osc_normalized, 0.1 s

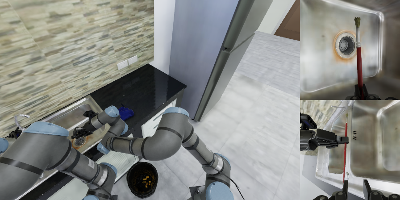R 373 468 121, -23 86 -45, 33 -36 -87, 26. L 376 683 61, 36 -44 -83, 55 -62 56, 6. Camera -53 5 872, 68 -3 -73, -8 -100 -3

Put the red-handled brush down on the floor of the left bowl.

[0.000, 0.000, 0.000, 0.000, 0.000, 0.000, 0.40, -0.059, 0.170, -0.021, 0.065, 0.066, 0.002, 1.00]
